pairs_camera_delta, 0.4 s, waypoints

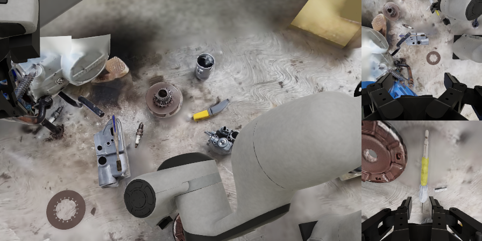R 29 171 962, 31 10 94, -67 -68 29, 30. L -246 -54 560, 1 38 93, 15 92 -37, 85. Camera 1019, 0 -38 -93

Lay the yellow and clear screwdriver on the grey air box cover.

R: position x=-10 y=+4 z=+13 rotation rx=+0.1 ry=-0.6 rz=+0.9 grip=+1 | L: position x=+0 y=+0 z=+0 rotation rx=-0.5 ry=-0.4 rz=+0.0
